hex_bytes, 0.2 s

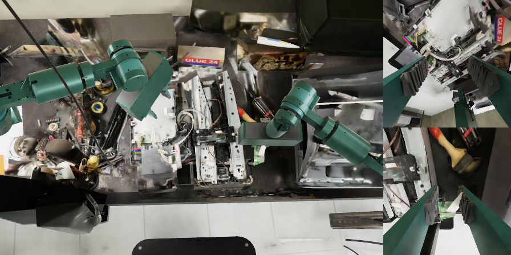R 197 1191 391, -5 99 14, 100 5 -1, 30. L -87 1072 459, 20 98 2, 53 -12 84, 59. Camera 1331, 0 94 34, 100 0 0

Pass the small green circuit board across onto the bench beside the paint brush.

77E8A081B7CD7C56B1AE58008008008008008003EB
